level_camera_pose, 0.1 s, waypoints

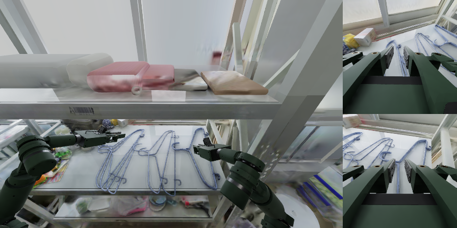R 143 496 427, -18 67 72, 97 0 24, 23. L -291 471 492, 40 57 72, 87 0 -49, 26. Base. Camera 622, 0 55 83, 100 0 0
R536624357482567572597500524023 L427618373540557572587500451026 B500500500

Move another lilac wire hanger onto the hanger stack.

R536624357482567572597500524024 B499519500
